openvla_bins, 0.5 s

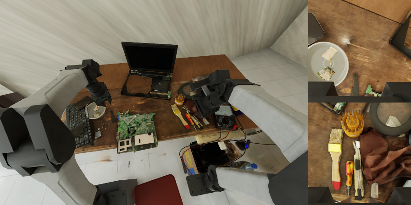R 245 63 552, -10 27 96, 91 -36 19, 33. L -255 12 599, -9 31 95, 88 -41 22, 26. Camera 587, -1 -57 -82

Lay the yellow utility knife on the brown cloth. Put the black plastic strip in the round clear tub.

129 135 136 125 127 126 114 129 133 139 123 128 125 91
